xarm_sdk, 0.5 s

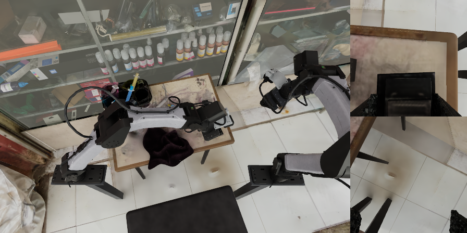R 268 -369 159, 30 24 -92, 63 -78 1, 79. L 180 -164 45, 18 -51 -84, -96 -29 -4, 48. Camera -182 1 837, 48 1 -88, 0 -100 -1
right.set_servo_cartesian([268.3, -369.0, 159.0, 179.6, -22.4, 39.2])
right.set_gripper_position(713)
left.set_servo_cartesian([180.3, -164.1, 44.7, -177.6, -32.4, -74.7])
left.set_gripper_position(433)

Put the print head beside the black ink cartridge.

right.set_servo_cartesian([268.3, -368.7, 159.0, 179.7, -22.5, 39.2])
right.set_gripper_position(711)
left.set_servo_cartesian([179.2, -175.7, 18.8, -180.0, -35.0, -75.5])
left.set_gripper_position(338)
